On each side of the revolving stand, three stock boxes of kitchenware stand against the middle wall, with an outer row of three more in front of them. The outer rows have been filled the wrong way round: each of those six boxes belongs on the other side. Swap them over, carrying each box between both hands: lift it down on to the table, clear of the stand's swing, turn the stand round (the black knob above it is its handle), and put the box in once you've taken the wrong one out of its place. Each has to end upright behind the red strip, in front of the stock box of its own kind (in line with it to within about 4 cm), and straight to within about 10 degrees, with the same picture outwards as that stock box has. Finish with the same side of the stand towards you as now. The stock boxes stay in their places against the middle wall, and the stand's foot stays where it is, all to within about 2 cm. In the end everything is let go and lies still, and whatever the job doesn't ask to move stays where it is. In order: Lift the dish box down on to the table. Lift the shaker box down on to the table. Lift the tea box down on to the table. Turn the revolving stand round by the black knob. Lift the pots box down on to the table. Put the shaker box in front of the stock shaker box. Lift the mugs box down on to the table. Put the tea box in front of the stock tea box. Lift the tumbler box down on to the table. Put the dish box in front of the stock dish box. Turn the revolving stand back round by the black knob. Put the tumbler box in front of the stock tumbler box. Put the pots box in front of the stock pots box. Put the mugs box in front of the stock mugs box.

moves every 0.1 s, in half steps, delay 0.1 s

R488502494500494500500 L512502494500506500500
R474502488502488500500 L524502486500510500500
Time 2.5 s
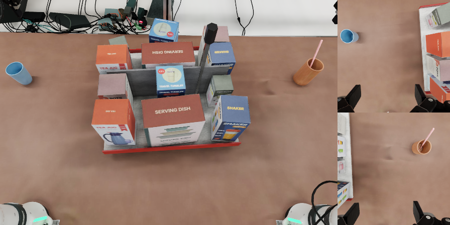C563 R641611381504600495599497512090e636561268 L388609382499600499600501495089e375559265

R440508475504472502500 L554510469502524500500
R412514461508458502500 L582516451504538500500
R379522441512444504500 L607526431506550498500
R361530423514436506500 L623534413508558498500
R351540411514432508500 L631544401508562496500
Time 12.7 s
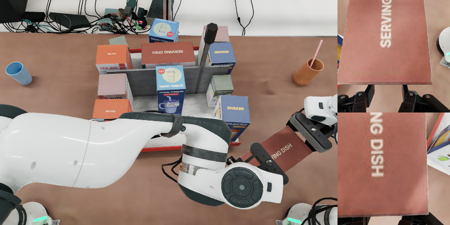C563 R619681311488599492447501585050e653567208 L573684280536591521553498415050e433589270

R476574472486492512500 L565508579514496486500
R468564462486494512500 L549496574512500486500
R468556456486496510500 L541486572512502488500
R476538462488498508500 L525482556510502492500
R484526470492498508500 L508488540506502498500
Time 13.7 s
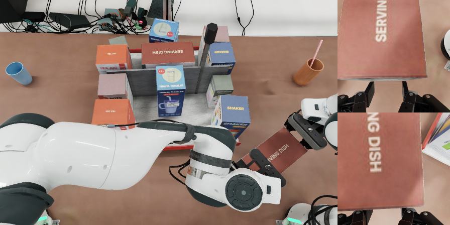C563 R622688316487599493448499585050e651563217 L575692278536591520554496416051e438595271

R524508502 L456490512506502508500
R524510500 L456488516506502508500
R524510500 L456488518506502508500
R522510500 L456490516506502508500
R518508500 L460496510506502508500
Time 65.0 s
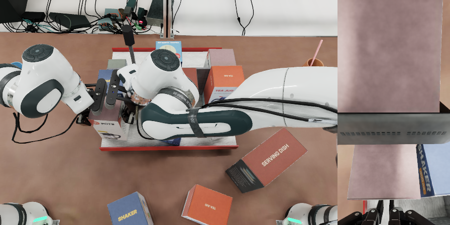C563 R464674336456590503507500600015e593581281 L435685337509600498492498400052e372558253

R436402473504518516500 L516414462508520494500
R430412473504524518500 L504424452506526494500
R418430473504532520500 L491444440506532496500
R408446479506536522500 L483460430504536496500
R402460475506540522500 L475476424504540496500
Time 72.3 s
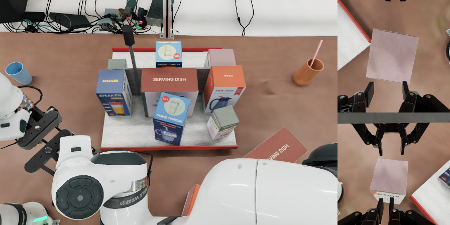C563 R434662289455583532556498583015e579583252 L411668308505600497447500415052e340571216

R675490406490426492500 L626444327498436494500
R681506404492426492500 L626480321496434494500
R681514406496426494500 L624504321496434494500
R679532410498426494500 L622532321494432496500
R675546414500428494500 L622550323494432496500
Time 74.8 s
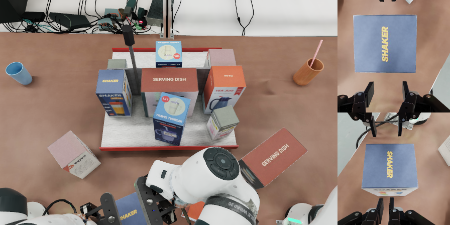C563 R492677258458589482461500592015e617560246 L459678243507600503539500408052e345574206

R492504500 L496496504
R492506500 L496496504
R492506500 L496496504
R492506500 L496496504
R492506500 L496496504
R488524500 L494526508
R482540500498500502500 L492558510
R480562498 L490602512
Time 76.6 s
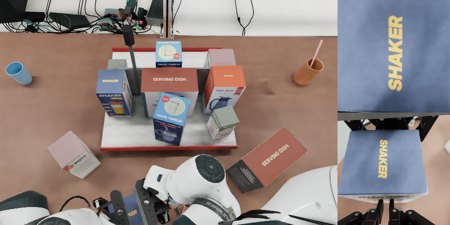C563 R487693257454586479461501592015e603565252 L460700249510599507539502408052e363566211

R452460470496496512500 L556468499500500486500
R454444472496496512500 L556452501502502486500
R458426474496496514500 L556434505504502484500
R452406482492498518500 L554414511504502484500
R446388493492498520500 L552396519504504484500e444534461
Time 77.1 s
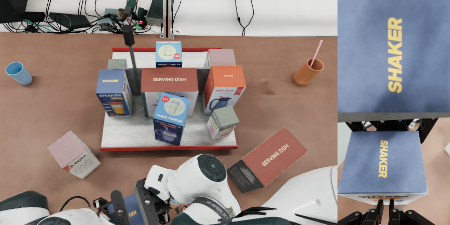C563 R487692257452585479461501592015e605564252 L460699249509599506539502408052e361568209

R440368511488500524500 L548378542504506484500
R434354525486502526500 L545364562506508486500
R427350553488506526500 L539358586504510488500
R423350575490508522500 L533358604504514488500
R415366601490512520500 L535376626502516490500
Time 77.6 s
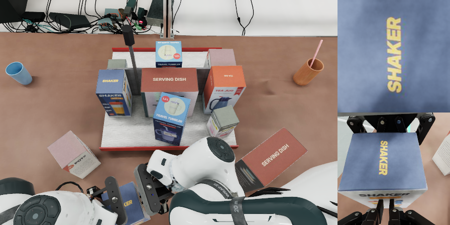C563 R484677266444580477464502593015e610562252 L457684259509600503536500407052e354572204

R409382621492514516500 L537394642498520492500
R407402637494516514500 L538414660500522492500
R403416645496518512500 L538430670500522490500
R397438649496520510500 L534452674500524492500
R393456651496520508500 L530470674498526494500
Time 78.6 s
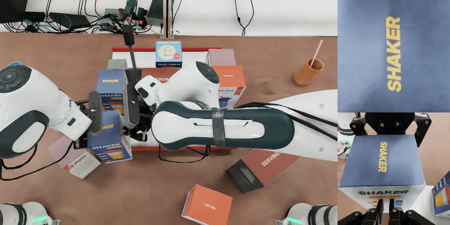C563 R467663319436577491487501599015e601569267 L440670318511599504511503401052e371562221

R391494609500520498500 L511520624498522498500
R403508585502516494500 L515538594498520498500
R413518567504514490500 L519552568498518500500
R426530543504510488500 L530564540498514500500
R436538527504508486500 L542570522498510500500
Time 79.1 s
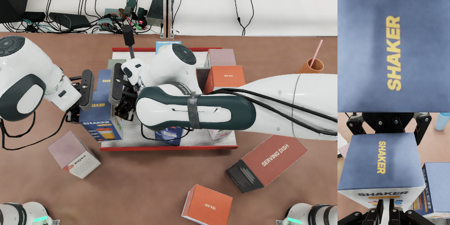C563 R459668335441581497497501600015e592578275 L431675336512599504503503400052e375558236

R446536517506506488500 L550568508498508500500
R450532510506504488500 L554566501498506500500
R454526504506504492500 L556558497498506500500
R456520502504504494500 L556550495498506500500
R470514500504502496500 L544540494498506500500
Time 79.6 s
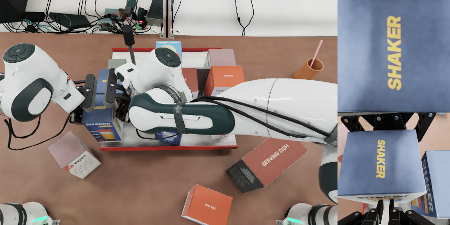C563 R459678336449586498498501600015e586584277 L431684338511599502503502400052e377558244

R482510498502502496500 L532532490498506502500
R512500502502502496500 L500522490498506504500
R540494504502502494500 L470516490498504506500
R538490504504502494500 L470516492498504506500
R534486502504502494500 L472516492498504506500
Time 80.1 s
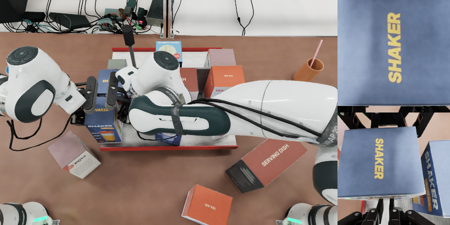C563 R460681337450587497499502600015e585585277 L430686338511599502502502400052e378557245

R528482496 L478516488498504506500
R526482492 L482516486498502506500
R524482492 L484516486498502506500
R524482492 L484516486498502506500
R522484494 L486514488498502506500
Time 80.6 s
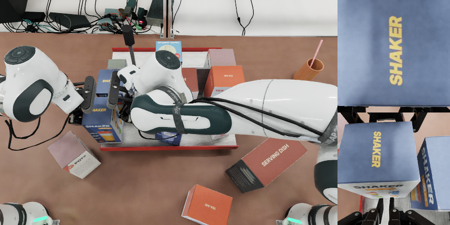C563 R461681338451587498499502600015e586584277 L428687338511599501501501400052e377557246

R518488494 L490510492
R512494494 L496504496
R504502496
R498506498
R496506500
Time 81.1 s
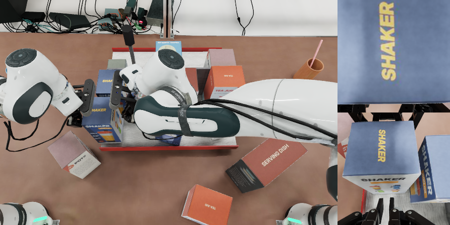C563 R464679336452588499499500600015e588581275 L427688337509600501500501400052e377557246

R494504502
R494504504
R494504504
R494504504
R494504504
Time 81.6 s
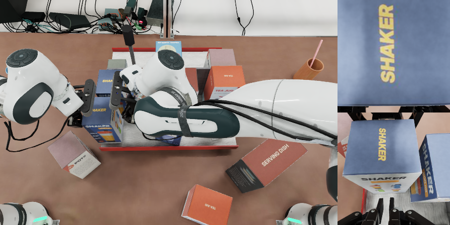C563 R465679336453588499499500600015e588581275 L427688336509600501501501400052e377557245

R492502504
R492502504
R492484504 L500484500
R492468504 L500468500
R494436504 L500436502
R496410502 L500408502
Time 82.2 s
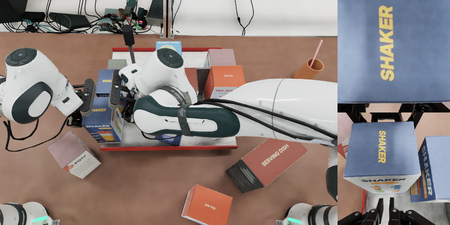C563 R464677337452588499499500600015e589581275 L427685336509600500501500400052e376558243

R508384500 L510382502
R522364496500498502500 L520366502
R560364493500496502500 L558360499504496498500
R594370491500494500500 L592360499504494498500
R640398493502490500500 L638376497502492500500
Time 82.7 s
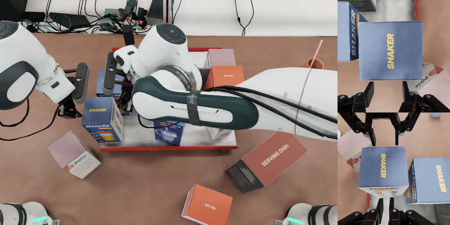C563 R468653339452588499498500600015e597574271 L434659335509600502504502400052e374558234

R674426490502488500500 L670392496502492500500
R700460486502484500500 L694424500500492500500
R712482478502484502500 L708452506498492500500
R712492472502484504500 L716486512496492500495
R710496468502484504500 L724510516494490500495
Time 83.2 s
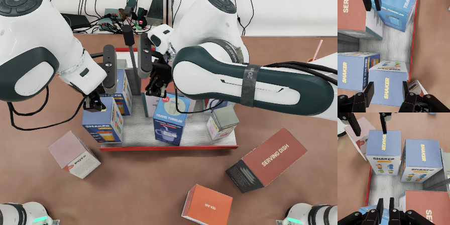C563 R496646343454589498492498600015e612564264 L462642332508599509511508401052e378559237

R708496464500484506500 L728522516492490498493
R704494466500484506500 L732524516490490496500
R700496468502484508500 L734524514490492494500
R696500468502484508500 L734524512490492494500
R692520468502484510500 L736542510490490494500
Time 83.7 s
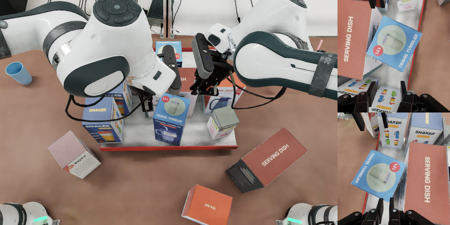C563 R533647343456589495483497599015e630558253 L498643331506599513518512402045e393562260

R688538468502484510500 L736560506488490494500
R676564468504484510500 L728588504488490496500
R664582468504486510500 L718610504488490496500
R632594469504488510500e532502462 L684628508488492496500
R602600473504490510500e516500480 L652636509488494496500
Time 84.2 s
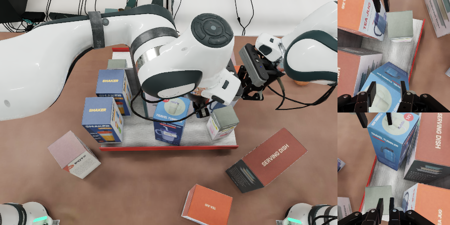C563 R567659342456589491475497597015e641557246 L534653330506599514525512404045e414577280

R558594479506494510500 L602632511488496498500
R526590484506496510500 L564620513490498498500
R504576490506498508500 L536596512492498498500
R496568496504498506500 L526578508494500496500
R494546500504500504500 L524554504494502494500
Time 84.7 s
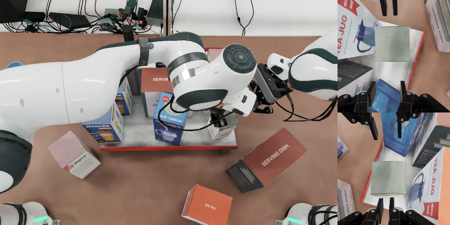C563 R575674340454588490472496596015e641557246 L544671332504599512528510405045e427591285

R492528500504500504500 L522540500494502494500
R492514500504500506500 L520534498494502494500
R490506500506500508500 L520534496494502496500
R492504500506500508500 L518534496494502496500
R492504500506498506500 L518534496494502496500
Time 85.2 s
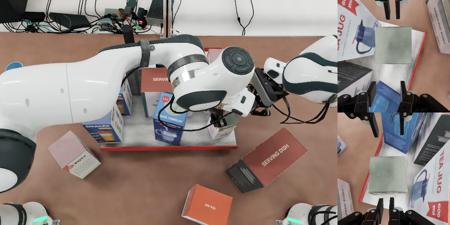C563 R575677340454588491473496596015e639557249 L545672332505599512528510405045e428592286

R496506496 L518532496494502496500
R498506494 L514524496496502496500
R498504496 L510512498
L506500498
L502490498
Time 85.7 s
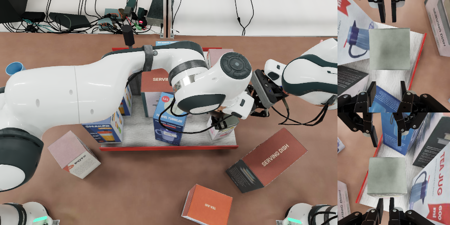C563 R574678340452588492472494596015e639557249 L547678332506599510528508404045e429594287

R498496498 L500488498
R498496498 L498492500
R500496498 L494498500
R500496500 L494500500
R500496500 L494500498
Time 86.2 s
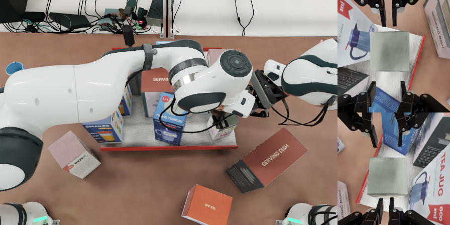C563 R574678340453588492472494596015e639557249 L547676332508599510528508404045e429594287

R500496500 L494500496
R500496500 L494500496
R500496500 L496500496
R500496500 L496500498
R500496500
R500496500
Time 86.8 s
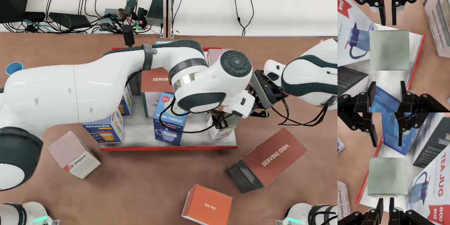C563 R574678340453588492472494596015e639557249 L547676332507599510527508404045e429595288

R502496500
R506508502494502502500 L498530498494500500500
R510522504490502504500 L498558496490500500500
R510540504486500504500 L500598496486500500500
R512558504484498504500 L504630496484498498500
R506564504486498502500 L516628498486498496500
R498564504488498502500 L524612502490498494500
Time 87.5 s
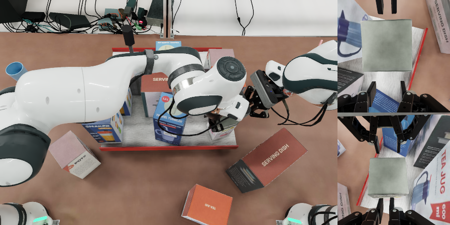C563 R574682339449585489474497596015e638557251 L545693331505600504527502404045e430599290

R486548504490496504500 L530568504494498494500
R480534506490496506500 L536530506496498494500
R482522508492496504500 L534504508
R486516508494496502500 L532494506
R492514508496496500500 L524498502
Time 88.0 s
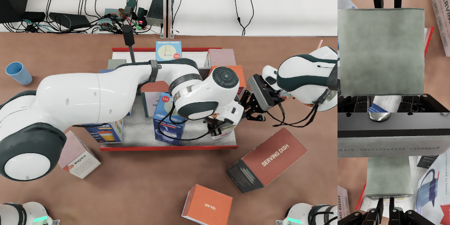C563 R573685338447584487474499597015e635558255 L548698332507600502527500404045e432605292

R494516506496496500500 L518504500
R494516506496496500500 L514508500
R494516506496496500500 L514508500
R494516506 L512508500
R496514506 L510506500
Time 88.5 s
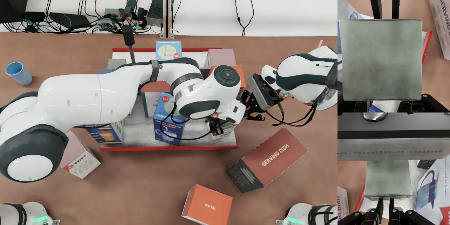C563 R572686339447583485473499596015e634558256 L549698332507600502528500404045e433606291

R498510504 L506502500
R498504504
R496498502
R496494500
R498494498
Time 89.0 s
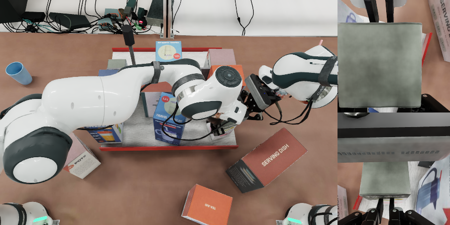C563 R572688339447583484472501596015e633559259 L550699332507600501528499404045e434607291

R498494498
R498494498
R498494498
R498494498
R500494498
R500494498
R492492494498500506500 L508496504502500496500
R484490490496498510500 L516492504502500494500
R476488484494498514500 L524490506502500492500
R472488480494496514500 L530488508504500488500
R472486478494496512500 L530484506504500488500
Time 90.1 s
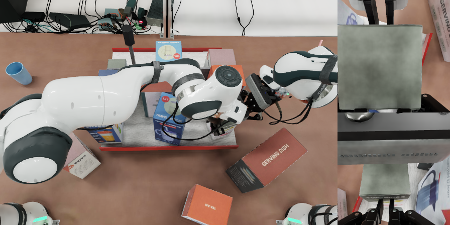C563 R571687339444581484472500596015e633559259 L550699332507600501528499404045e434607291

R470482476494496510500 L530482506504502490500
R470468474494496510500 L530468504502502490500
R470452472494496508500 L530452504502502490500
R470434468494496506500 L530436500502500490500
R474420462496496504500 L528422496502500490500
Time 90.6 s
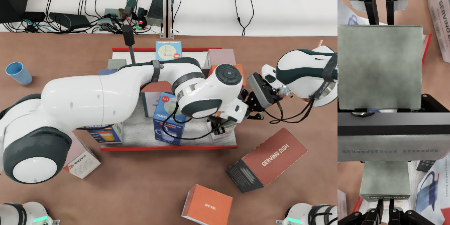C563 R571685340442580483472500596015e634558257 L550696333507600501528499404045e434606291

R478412450496496498500 L524416484502498490500
R481410440498496496500 L518414472502498490500
R479418426500496492500 L514422458504498490500
R477432414502496490500 L509432444504498490500
R471450398502496490500 L501448424504496490500
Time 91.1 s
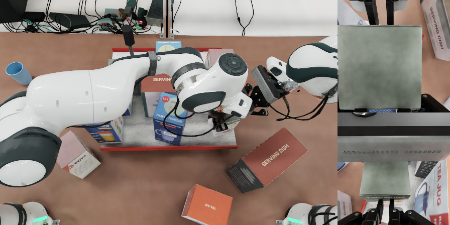C563 R570673337444581484472499596015e640557249 L549684329507600501527499404045e431599288

R467464388502496492500 L491460410502494490500
R455476382500498494500 L483474402502492490500
R447484381 L475482398504492488500
R433490385500498498500 L461484400504490486500
R423490389 L449484400504490486500
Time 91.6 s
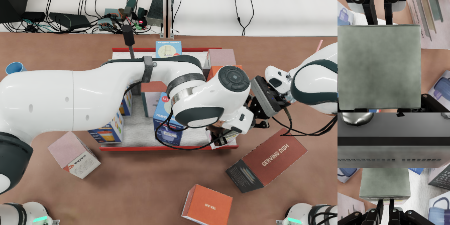C563 R565670321447583483469500595015e646558238 L544681313506600501529499404045e424587283

R397494403498498502500 L431482407506490486500
R379496415496498502500 L419478415508492486500
R363496423496498504500 L405476423508494486500
R353496427 L397472427510496486500
R339498432496498504500 L385472433510494486500
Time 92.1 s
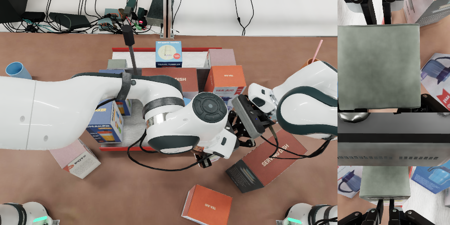C563 R547669306446582480466501594015e646558235 L527680297507600501531499405045e411572273

R329498436496498504500 L377472439512494486500
R317502440496498504500 L369476443514494486500
R307506444496500504500 L363480449514496488500
R301514442496498506500 L361488449514496488500
R297520440496498508500 L360496451512496486500
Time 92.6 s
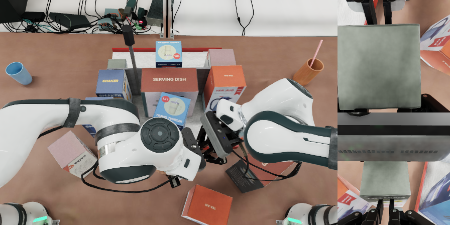C563 R519670291444580478463500593015e634558242 L499681282506600501535499406045e392561252

R301530434496498508500 L367508445512498486500
R303536426496498508500 L373518441512498486500
R317548418496500510500 L391532429512496486500
R327554412498500510500 L407544423510494486500
R351560411498500510500 L433558421506496486500
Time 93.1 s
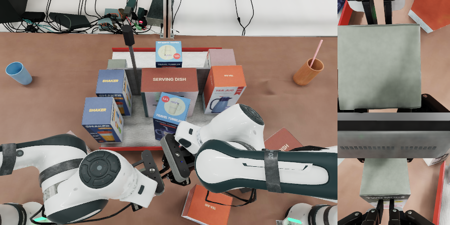C563 R495678277442577475462501592015e618560249 L475688267507600500537498407045e378558234

R369564415498500510500 L455570420502496488500
R391562429498502510500 L477568444504498490500
R407556443498502510500 L492564466506496492500
R426548465500502508500 L510554484508496490500
R440544477500500508500 L524546494506494488500
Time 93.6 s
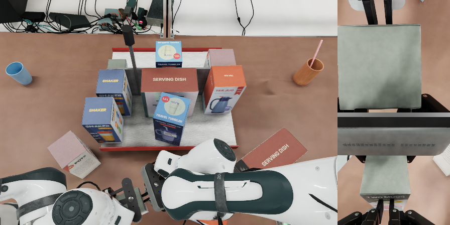C563 R484692263440576475462501593015e603565253 L464703253506600501536499407045e374559231

R454534484500500504500 L532534504506494488500
R464528492500500500500 L536524512504496488500
R474518500504500496500 L524512516506496492500
R484512508506500494500 L512506518506498494500
R508506518508500490500 L482500510506498498500
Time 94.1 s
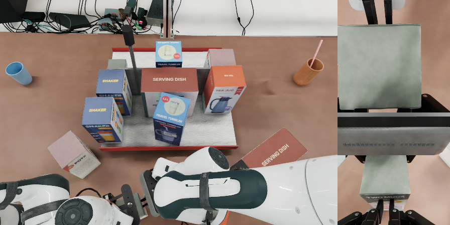C563 R484698261441577475462502592015e597568255 L464710251507600500536497407045e380559235

R532504526508500488500 L456498502506498502500
R532504526506502490500 L456496502506498500500
R530502522506502494500 L460494508508498500500
R528500518504502494500 L464494518510498500500
R528500516504500494500 L464496524510498502500
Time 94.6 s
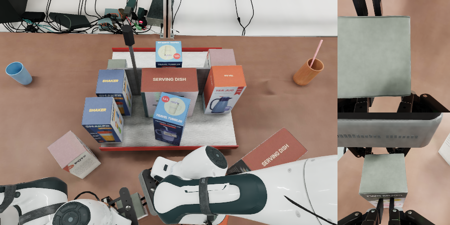C563 R484699262444579476462502593015e597568255 L462710248508600499536496407045e379559234

R528500516504500494500 L464498524508498502500
R528500514504500494500 L464498522508498502500
R526500512 L468496520508498502500
R520498508 L480494516506498500500
R512498504 L492492508
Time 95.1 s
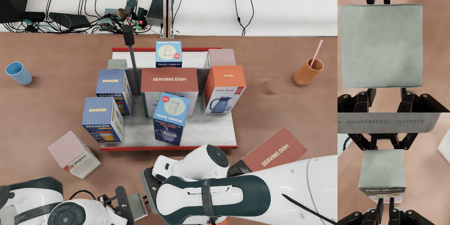C563 R487699264445580477462501593015e598567254 L458710251506600502537499407045e377559232

R504498504 L500494502
L504498496
R496502502 L504502496
R496504502 L504504496
R496504500 L504504496
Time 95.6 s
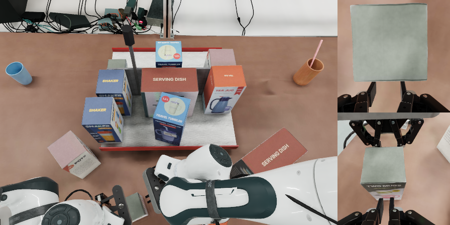C563 R488698264446581477462501593015e600567254 L458709252507600504537501407045e374559230

R496504498 L504504496
R496504498 L504504496
R496504496 L504504496
R496504498 L504504496
R496504498 L504504496
R496504500 L504504494
R496504500 L504504494
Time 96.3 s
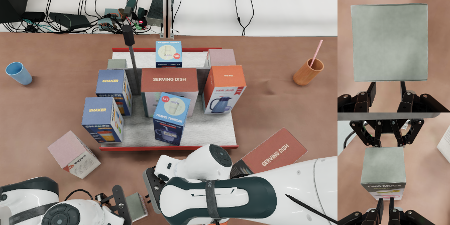C563 R488698264446581477462501593015e600567254 L458709252507600504537501407045e374559230

R496504500 L504504494
R496504500 L504504496
R496504500 L504502498
R496504500
R496502500
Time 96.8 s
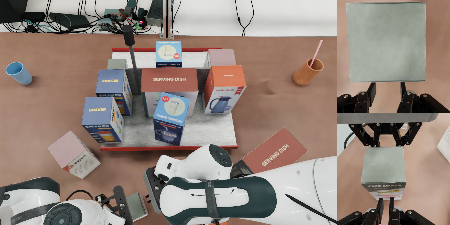C563 R488699264446581477462501593015e600567254 L458709251507600502537499407045e375559231

R496502500 L500500504
R494500502 L500500504
R494498502 L500500504
R496498502 L500500504
hold
